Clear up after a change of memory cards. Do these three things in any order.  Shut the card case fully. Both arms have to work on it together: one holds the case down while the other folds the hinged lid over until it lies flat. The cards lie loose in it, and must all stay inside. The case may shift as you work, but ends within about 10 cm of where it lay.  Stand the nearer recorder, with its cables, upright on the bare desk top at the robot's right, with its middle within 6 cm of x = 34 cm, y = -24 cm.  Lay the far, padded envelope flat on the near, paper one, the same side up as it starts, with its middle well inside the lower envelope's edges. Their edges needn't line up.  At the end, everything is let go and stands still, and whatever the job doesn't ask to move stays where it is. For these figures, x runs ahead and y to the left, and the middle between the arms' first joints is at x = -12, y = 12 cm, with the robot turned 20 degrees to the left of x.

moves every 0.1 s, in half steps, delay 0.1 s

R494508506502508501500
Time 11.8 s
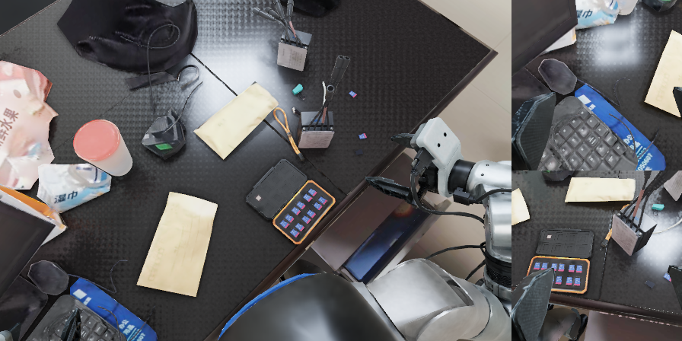C569 R550636306433556548560504580083e585631248 L424642248490559580598491519082e454639191

R488518511502516501500
R485518509503516499500
R485520509502516497500
R484522511504518498500
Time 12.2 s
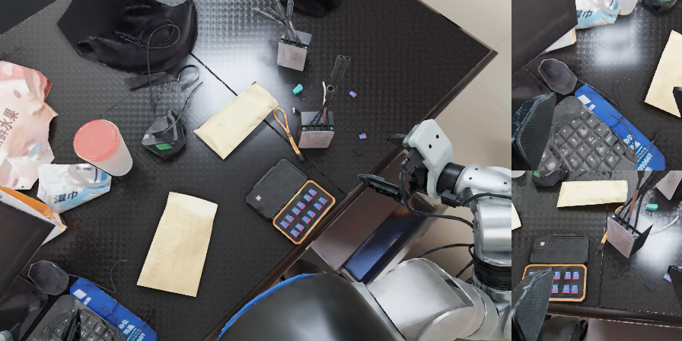C569 R548639308438554557569503572083e581635249 L424642248490559580598491519082e454639191

R482524513503522499500
R485520509503518499500e487514494
R485522509501518498500e490510494
R475522505502514501500
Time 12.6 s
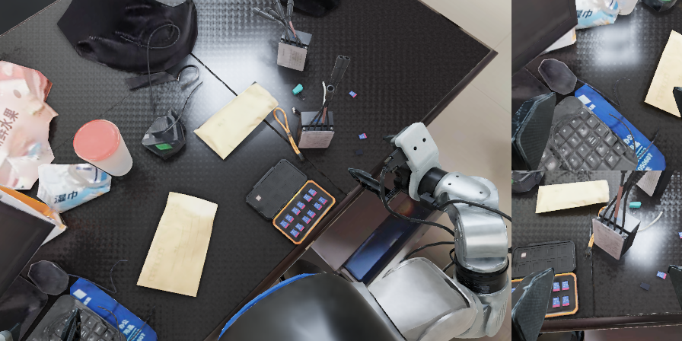C569 R547643311447554565578502563083e578638249 L424642248490559580598491519082e454639191

R470522509503518502500
R474520507504516500500
R470518507503514502500
R470518509505516503500
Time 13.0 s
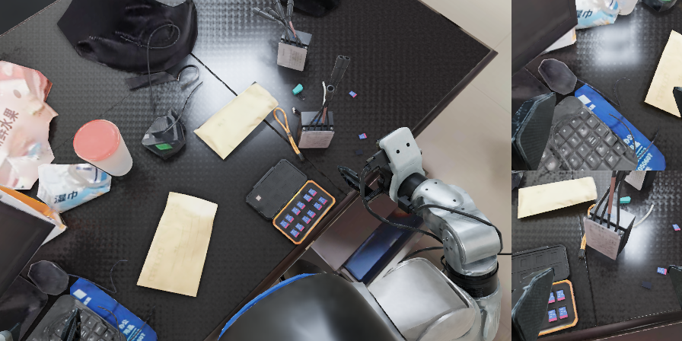C569 R544647313456553573586500552083e577640247 L424642248490559580598491519082e454639191

R467520510505516503500
R471516508505514503500
R471516508505514503500
R471518508505516503500
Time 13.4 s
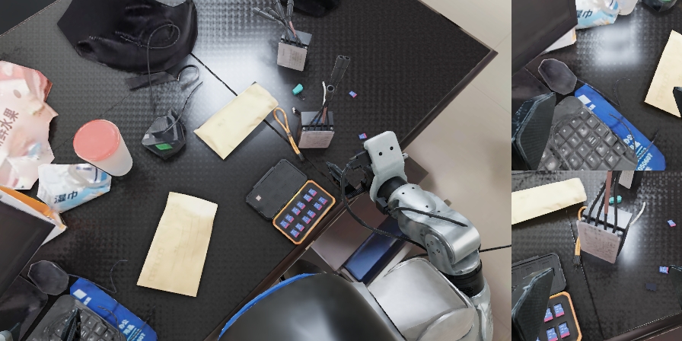C569 R541651315465551578591500541083e574642246 L424642248490559580598491519082e454639191

R472518511505520503500
R476516511506518502500
R476516511506516502500
R478518512506518502500e480512501
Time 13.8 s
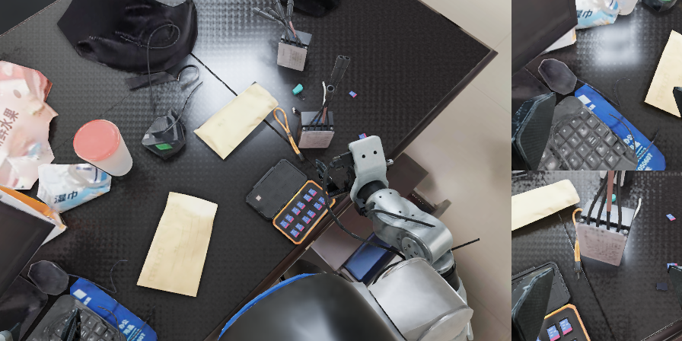C569 R538655317474549583596500530083e569645245 L424642248490559580598491519082e454639191

R474518514506520502500e478512505
R474514512506516502500
R475512510505512503500
R480514509505510503500
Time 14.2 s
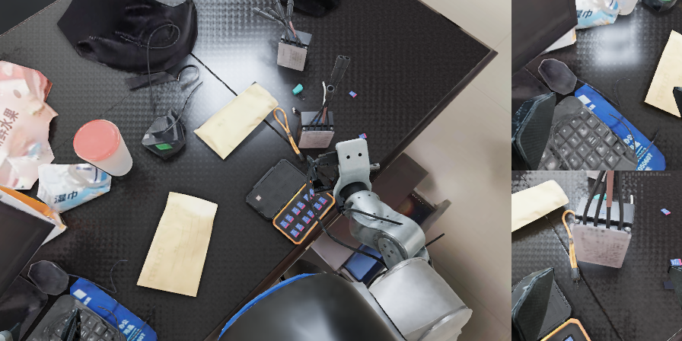C569 R535659320485548587598499518083e566647245 L424642248490559580598491519082e454639191

R482512510505508503500
R483510508506508502500
R483506508505506503500
R483504508505506503500e493504507
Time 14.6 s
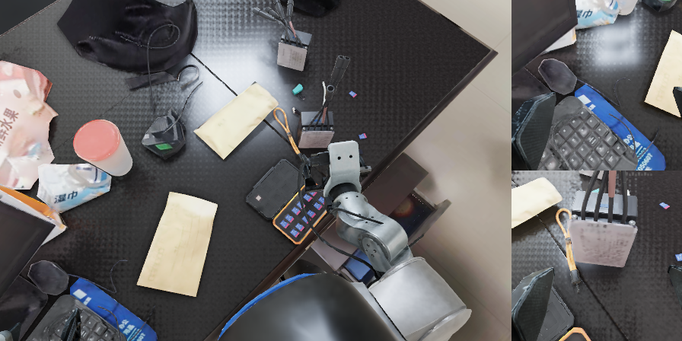C569 R534663321491547588599498511083e563649245 L424642248490559580598491519082e454639191

R483502508505504503500e496502510
R482502505
R483502504
R488500504
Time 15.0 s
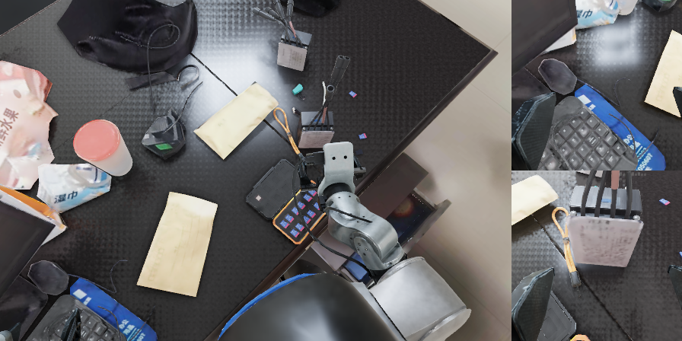C569 R534666322493546588600498508083e562649246 L424642248490559580598491519082e454639191

R485500505
R485500505504498505500
R485500505
R485498505
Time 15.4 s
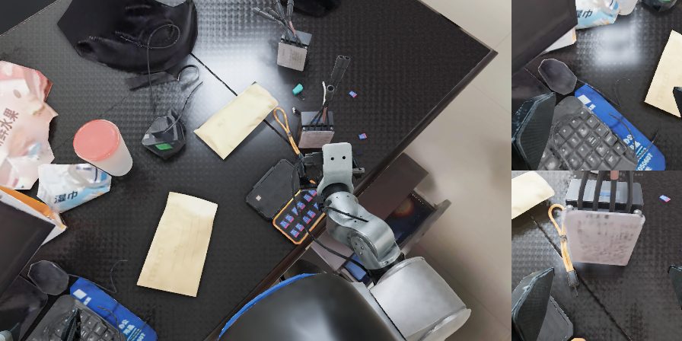C569 R534668323494546588600498507083e562649246 L424642248490559580598491519082e454639191

R485498505503498502500
R485498505
R485500505
R485500505504500505500
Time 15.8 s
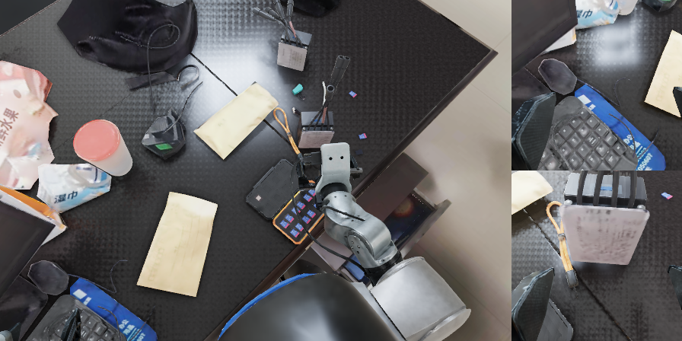C569 R534669324495546588600497507083e561649246 L424642248490559580598491519082e454639191

R483498504504498505500
R483492504504498505500
R485490502505496503500
R485488502505496503500
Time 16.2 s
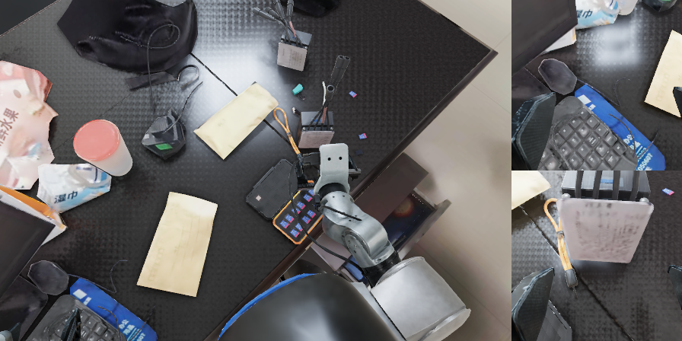C569 R533670324496546589600498506083e561650246 L424642248490559580598491519082e454639191

R486488500504496505500
R487488501
R487488501
R488488500
R487490501
R487490501
R487490501
R487488501
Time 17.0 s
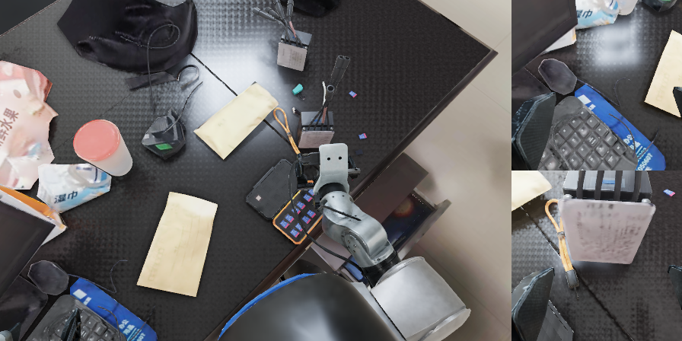C569 R533670324495546589600498507083e560650247 L424642248490559580598491519082e454639191

R487488501
R488488500
R488488500
R488490511505502503500
R487494520505506503500
R490498527503508502500
R496500521503508499500
R497500519503506499500
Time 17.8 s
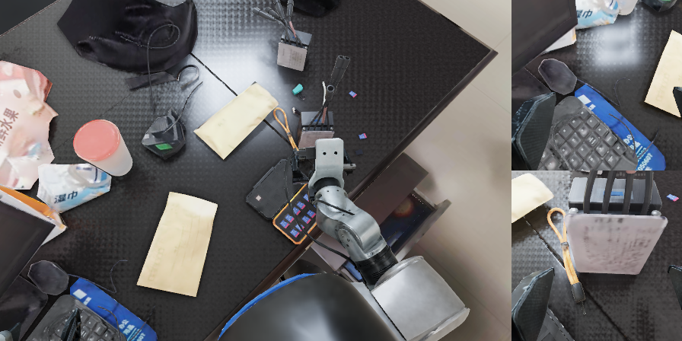C569 R531670328498545589600499503083e558651249 L424642248490559580598491519082e454639191

R497498519
R497496519
R495494518503502502500
R492492516
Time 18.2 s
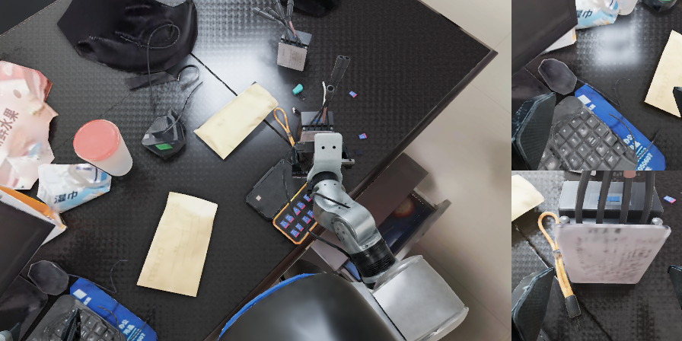C569 R532671331501545590600498500083e556651252 L424642248490559580598491519082e454639191

R492492516
R493494515
R493494515
R492492512503500502500
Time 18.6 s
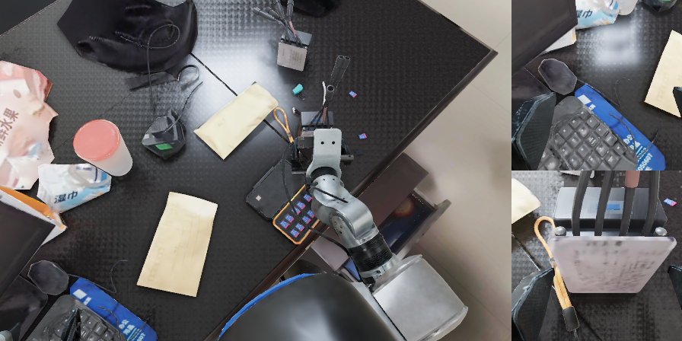C569 R532672334502545590600498499083e555651254 L424642248490559580598491519082e454639191

R491492511
R491492513
R491492513
R493490515
